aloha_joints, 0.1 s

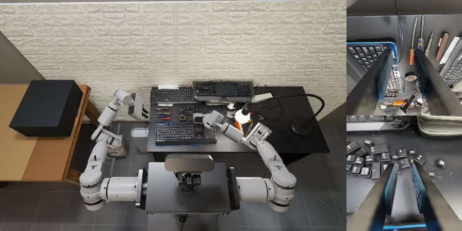R joints -38 85 28 -79 9 79 60, 594 -161 61, 70 -2 -72, -2 -100 1, 17. L joints -141 -79 128 -80 -54 97 -131, 539 253 138, 7 -38 -92, 100 -1 8, 26. Camera -113 38 1283, 49 2 -87, 1 -100 -2
[-2.453, -1.378, 2.235, -1.392, -0.941, 1.693, -2.287, 0.27, -0.671, 1.476, 0.489, -1.387, 0.155, 1.378, 1.052, 0.19]

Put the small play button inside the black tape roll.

[-2.453, -1.378, 2.235, -1.392, -0.941, 1.693, -2.287, 0.27, -0.714, 1.380, 0.474, -1.468, 0.090, 1.356, 1.132, 0.18]
